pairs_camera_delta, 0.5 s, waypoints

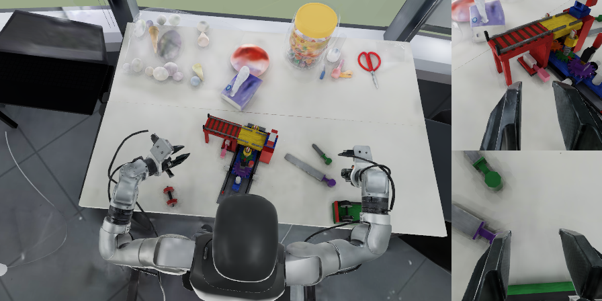R 397 72 971, 6 -3 100, 100 3 -6, 41. L -124 3 902, 73 -36 58, 61 74 -30, 25. Camera 993, 2 -39 -92

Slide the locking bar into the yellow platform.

R: position x=-29 y=+33 z=-2 rotation rx=+3.2 ry=-5.9 rz=-9.5 grip=+1 | L: position x=+0 y=+0 z=+0
